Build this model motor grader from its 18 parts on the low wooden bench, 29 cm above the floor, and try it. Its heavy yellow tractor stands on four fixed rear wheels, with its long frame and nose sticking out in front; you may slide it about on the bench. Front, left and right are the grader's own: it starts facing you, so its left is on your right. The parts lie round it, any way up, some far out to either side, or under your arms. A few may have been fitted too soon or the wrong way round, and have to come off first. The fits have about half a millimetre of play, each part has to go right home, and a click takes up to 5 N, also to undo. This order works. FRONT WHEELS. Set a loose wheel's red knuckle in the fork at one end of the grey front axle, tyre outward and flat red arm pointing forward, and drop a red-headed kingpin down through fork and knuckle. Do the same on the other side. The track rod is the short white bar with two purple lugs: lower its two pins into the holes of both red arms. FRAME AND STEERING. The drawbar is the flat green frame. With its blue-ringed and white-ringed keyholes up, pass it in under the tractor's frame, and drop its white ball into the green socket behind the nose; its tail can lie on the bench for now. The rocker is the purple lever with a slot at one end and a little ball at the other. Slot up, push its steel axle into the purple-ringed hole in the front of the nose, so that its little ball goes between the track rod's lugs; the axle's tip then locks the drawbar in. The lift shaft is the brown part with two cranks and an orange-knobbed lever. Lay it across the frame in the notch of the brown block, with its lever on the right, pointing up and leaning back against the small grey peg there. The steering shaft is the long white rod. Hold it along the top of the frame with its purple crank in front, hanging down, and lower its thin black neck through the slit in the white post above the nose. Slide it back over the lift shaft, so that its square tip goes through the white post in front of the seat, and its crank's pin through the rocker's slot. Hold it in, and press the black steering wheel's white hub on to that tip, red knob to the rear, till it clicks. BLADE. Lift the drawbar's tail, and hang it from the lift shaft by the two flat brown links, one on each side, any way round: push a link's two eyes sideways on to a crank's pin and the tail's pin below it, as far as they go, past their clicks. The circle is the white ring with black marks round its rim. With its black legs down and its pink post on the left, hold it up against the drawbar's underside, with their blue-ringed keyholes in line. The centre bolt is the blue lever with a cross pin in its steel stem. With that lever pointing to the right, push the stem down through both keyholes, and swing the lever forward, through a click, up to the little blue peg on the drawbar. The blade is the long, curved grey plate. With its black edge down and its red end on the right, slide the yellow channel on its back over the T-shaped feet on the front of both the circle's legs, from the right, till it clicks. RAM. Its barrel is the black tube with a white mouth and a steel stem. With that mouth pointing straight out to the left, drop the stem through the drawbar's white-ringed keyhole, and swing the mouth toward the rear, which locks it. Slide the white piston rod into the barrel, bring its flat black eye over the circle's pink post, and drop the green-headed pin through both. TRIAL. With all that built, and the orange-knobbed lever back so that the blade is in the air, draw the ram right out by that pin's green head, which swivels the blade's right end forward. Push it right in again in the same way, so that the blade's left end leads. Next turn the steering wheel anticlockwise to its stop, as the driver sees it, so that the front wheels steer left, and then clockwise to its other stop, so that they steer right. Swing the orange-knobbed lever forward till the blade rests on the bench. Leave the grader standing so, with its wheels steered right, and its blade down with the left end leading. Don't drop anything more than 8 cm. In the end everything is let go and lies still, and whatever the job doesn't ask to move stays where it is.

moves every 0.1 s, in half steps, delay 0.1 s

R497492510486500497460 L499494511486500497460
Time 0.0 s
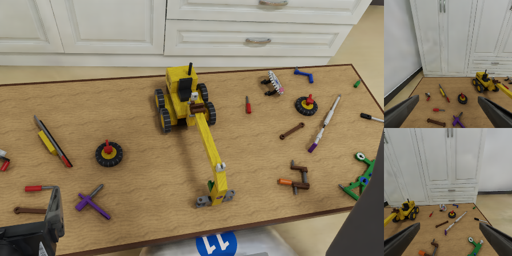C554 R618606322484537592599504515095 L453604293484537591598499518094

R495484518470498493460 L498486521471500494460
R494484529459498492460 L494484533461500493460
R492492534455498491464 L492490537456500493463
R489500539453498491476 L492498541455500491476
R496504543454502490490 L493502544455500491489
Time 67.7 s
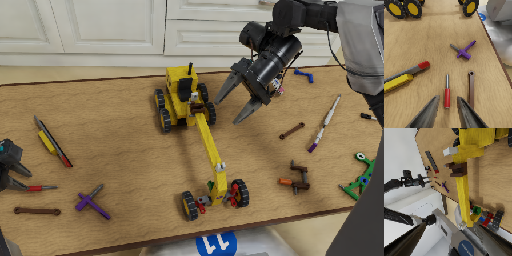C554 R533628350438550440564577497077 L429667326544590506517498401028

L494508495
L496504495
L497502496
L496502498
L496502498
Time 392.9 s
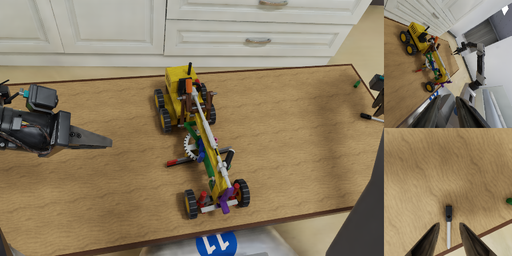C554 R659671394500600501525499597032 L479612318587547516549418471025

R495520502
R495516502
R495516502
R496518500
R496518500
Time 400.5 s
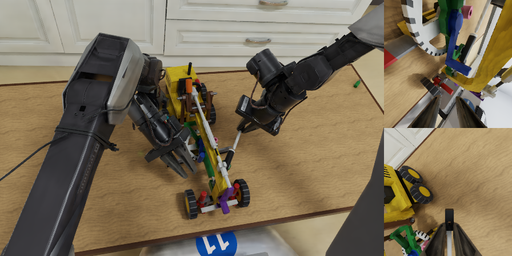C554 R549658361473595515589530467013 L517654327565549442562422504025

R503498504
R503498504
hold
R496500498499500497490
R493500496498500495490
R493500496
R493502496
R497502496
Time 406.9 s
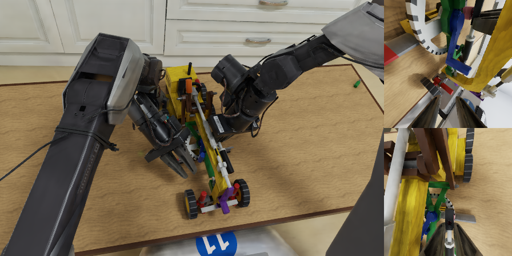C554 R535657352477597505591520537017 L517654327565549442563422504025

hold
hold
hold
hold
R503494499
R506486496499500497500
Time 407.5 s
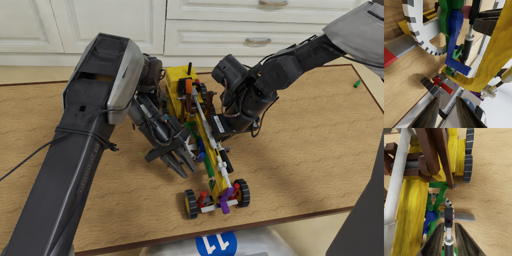C554 R535657352476597505591520537018 L517654327565549442563422504025

R509470500
R511456505502502501500
R518468536510510503514
R527486561513518502514
R538504571513520500508
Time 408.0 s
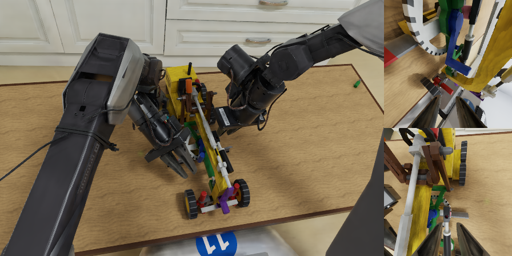C554 R537651354477597509592519535027 L517654327565549442563422504025

R546518573513522497500
R547522571512522495500
R547524571512520495500
R534520544508514497500
R535518545508514497500
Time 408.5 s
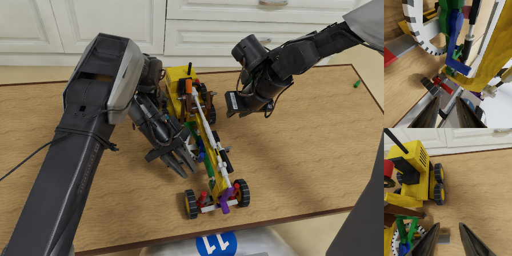C554 R546654370481596523597514522031 L517654327565549442563422504025

R543516551511516497500
R550518564513518496500
R541516543506514496500
R543516540506514496500
R549516550511516497500
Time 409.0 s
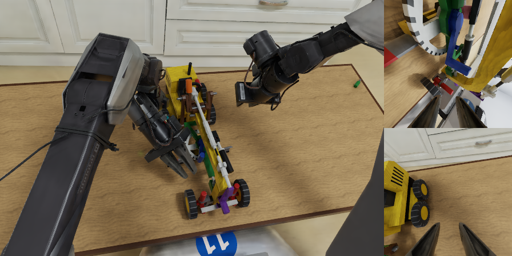C554 R554656381485593533599511512031 L517654327565549442563422504025

R558518559513518496500
R545516539507514495500
R548516534507514495500
R552514543509516496500
R562518550512518495500
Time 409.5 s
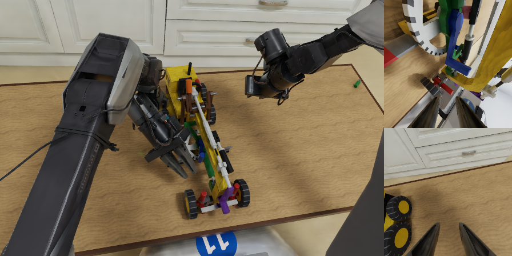C554 R563658391492590542600508501031 L517654327565549442563422504025

R549514536507512495500
R552516531507512495500
R558516536509516496500
R568518544512518495500
R552516529507512495500
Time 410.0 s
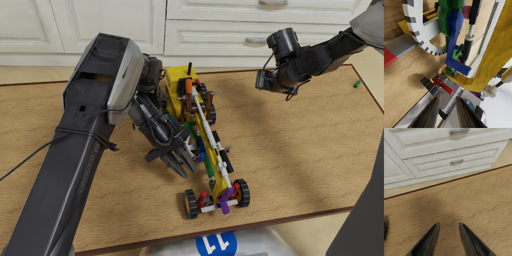C554 R574660401500586551599506490031 L517654327565549442563422504025

R554516526505512494500
R563516530508516493500
R573516537513518493500
R555516524507512495500
R557516520505512494500
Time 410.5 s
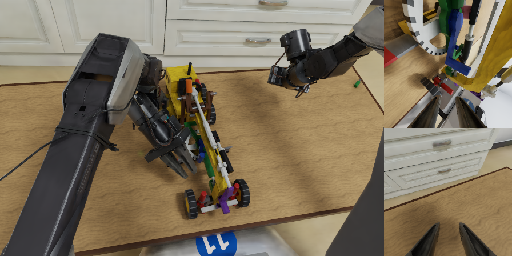C554 R587663408510581558598504479031 L517654327565549442563422504025

R566516525508516493500
R578518529510518494500
R559516517505512496500
R561516513505512494500
R570514518510516494500
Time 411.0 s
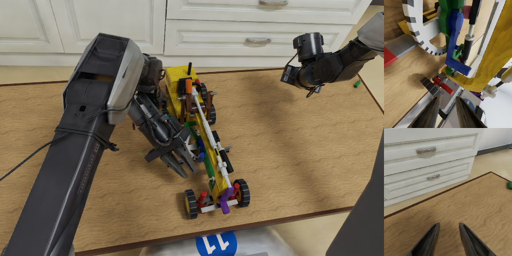C554 R600665414519576562595502469031 L517654327565549442563422504025

R579516521511518492500
R562516511505512494500
R561516509505512494500
R571514510508514493500
R582516511509516491500
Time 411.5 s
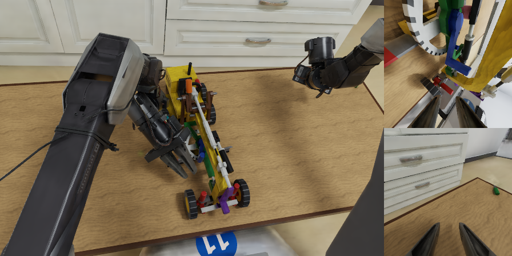C554 R611666418528570565592501460031 L517654327565549442563422504025

R563514503505512494500
R563514501505512494500
R571512503508516493500
R584512503509518491500
R564512499504512493500
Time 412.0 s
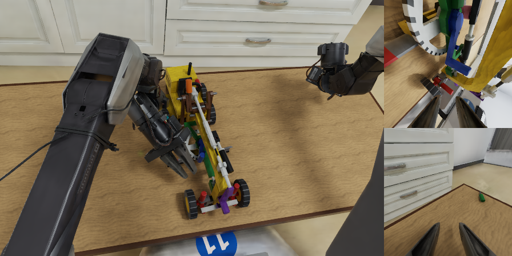C554 R627668420540562568586500449031 L517654327565549442563422504025

R564512497504512493500
R572510499508514493500
R578510497508514493500
R564512494503512495500
R553512498503510495500
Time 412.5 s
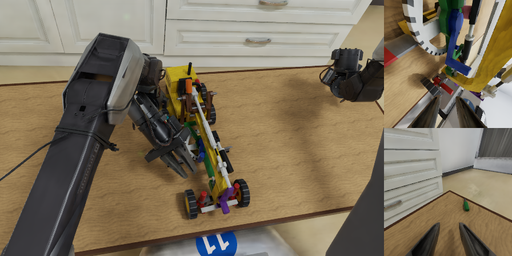C554 R642669421549556567580500441031 L517654327565549442563422504025

R546510503505508496500
R542510506505506496500
R539510502502506496500
R533508501502506496500
R526506502
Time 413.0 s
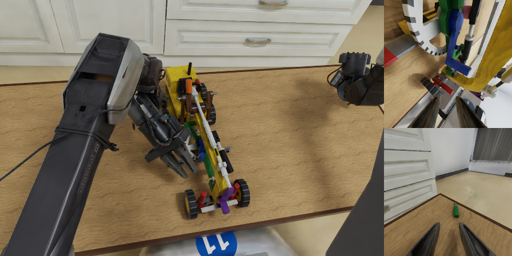C554 R649670421554553566578500437031 L517654327565549442563422504025

R523504503503504499500
R523504503
R523504503503502499500
R521504502501504498500
R515504501
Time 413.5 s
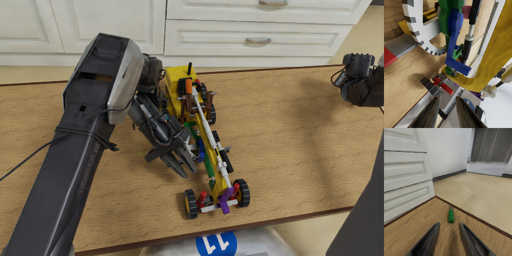C554 R654671422556551565576500435031 L517654327565549442563422504025

R508502502
R504502500
R504502500
R504502500
R505502498
R505502498
hold
